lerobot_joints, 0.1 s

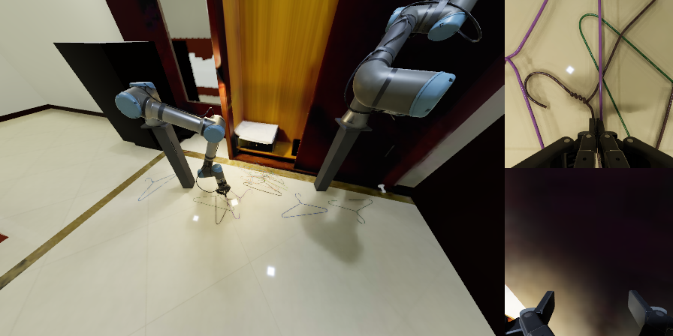R joints -130 -17 -136 -70 132 -26, 149 -709 1064, 86 14 -49, 12 -99 -8, 87. L joints -175 -204 -87 27 82 66, -136 254 30, -16 -11 -98, -48 87 -2, 4. Camera -891 -8 1075, 73 2 -68, 3 -100 0
{"right_j1.pos": -129.6, "right_j2.pos": -17.0, "right_j3.pos": -136.0, "right_j4.pos": -69.8, "right_j5.pos": 131.6, "right_j6.pos": -25.8, "right_grip.pos": 100, "left_j1.pos": -174.6, "left_j2.pos": -204.3, "left_j3.pos": -87.0, "left_j4.pos": 26.8, "left_j5.pos": 81.9, "left_j6.pos": 65.8, "left_grip.pos": 4}

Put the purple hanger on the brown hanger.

{"right_j1.pos": -129.6, "right_j2.pos": -17.0, "right_j3.pos": -136.0, "right_j4.pos": -69.8, "right_j5.pos": 131.6, "right_j6.pos": -25.8, "right_grip.pos": 100, "left_j1.pos": -175.5, "left_j2.pos": -206.7, "left_j3.pos": -91.1, "left_j4.pos": 32.5, "left_j5.pos": 80.4, "left_j6.pos": 74.9, "left_grip.pos": 0}
